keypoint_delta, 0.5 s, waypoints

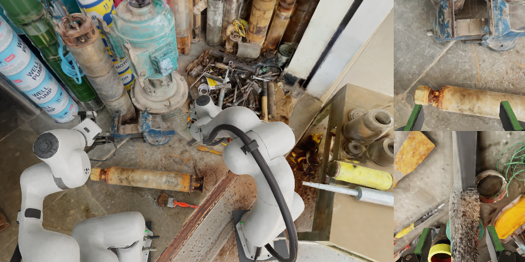R 60 1138 625, 13 99 7, -47 1 88, 63. L -422 810 404, -4 87 48, 100 1 7, 86. Camera 1213, -1 88 48, 100 2 0

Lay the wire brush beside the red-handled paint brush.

R500539511497501504501500496
